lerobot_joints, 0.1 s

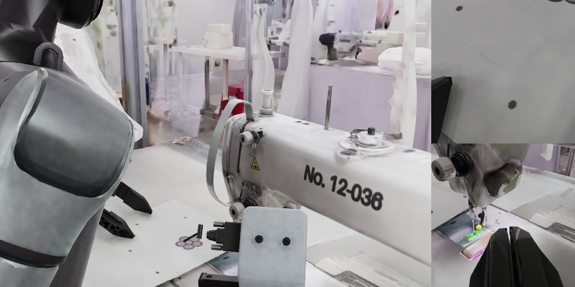R joints 18 -3 -33 -35 21 8 76, 183 -150 107, 71 70 -5, 70 -71 -1, 0. L joints 24 37 24 -33 -18 24 -54, 183 184 13, 58 -59 -56, -71 -71 1, 82. Camera -81 -429 345, 54 79 -29, 83 -56 0
{"right_j1.pos": 17.6, "right_j2.pos": -3.2, "right_j3.pos": -32.8, "right_j4.pos": -35.3, "right_j5.pos": 20.8, "right_j6.pos": 8.4, "right_j7.pos": 75.5, "right_grip.pos": 0, "left_j1.pos": 24.0, "left_j2.pos": 36.6, "left_j3.pos": 24.0, "left_j4.pos": -33.0, "left_j5.pos": -17.8, "left_j6.pos": 24.2, "left_j7.pos": -54.1, "left_grip.pos": 100}

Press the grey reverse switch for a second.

{"right_j1.pos": 17.6, "right_j2.pos": -3.2, "right_j3.pos": -32.8, "right_j4.pos": -35.3, "right_j5.pos": 20.8, "right_j6.pos": 8.4, "right_j7.pos": 75.5, "right_grip.pos": 0, "left_j1.pos": 28.2, "left_j2.pos": 34.7, "left_j3.pos": 22.4, "left_j4.pos": -36.8, "left_j5.pos": -16.7, "left_j6.pos": 26.0, "left_j7.pos": -52.2, "left_grip.pos": 100}
